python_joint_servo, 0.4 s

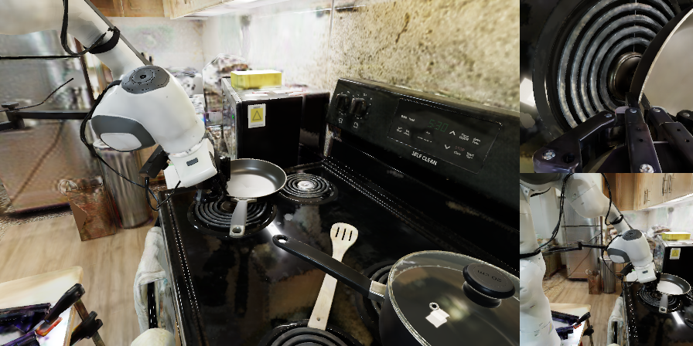R joints 21 0 7 -146 63 174 19, 501 206 120, 40 31 -86, 66 55 51, 5. Camera 353 -383 477, 34 83 -44, 93 -38 0
arm.servo_j([0.370, -0.005, 0.123, -2.554, 1.097, 3.044, 0.327])
arm.gripper.move(0.005)

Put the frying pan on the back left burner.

arm.servo_j([0.364, -0.070, 0.122, -2.583, 1.072, 3.014, 0.348])
arm.gripper.move(0.000)
